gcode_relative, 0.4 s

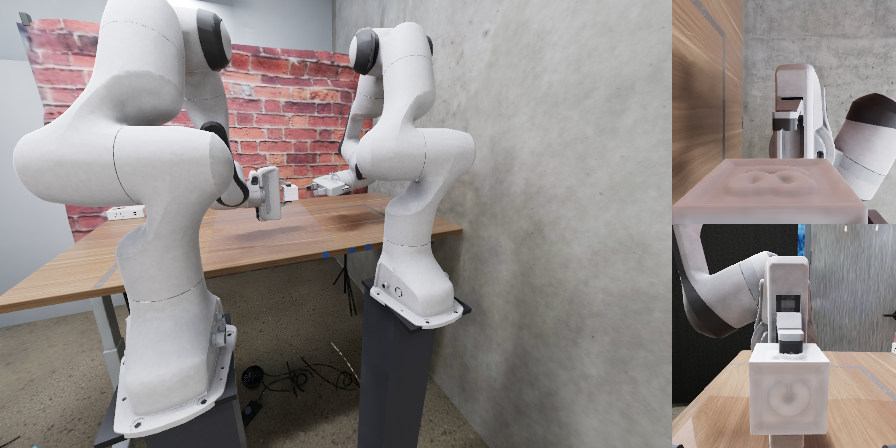R 499 -177 167, 0 99 -17, 100 0 0, 76. L 505 -82 163, 2 -100 -2, 0 -2 100, 51. Camera -458 138 382, 86 -38 -34, -40 -92 0

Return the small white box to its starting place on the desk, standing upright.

T1 G91 G1 X0.0 Y0.0 Z0.0 A0.0 B0.0 C0.0 S77.8
T2 G91 G1 X-0.2 Y0.1 Z-0.2 A-0.2 B0.1 C-0.2 S45.8
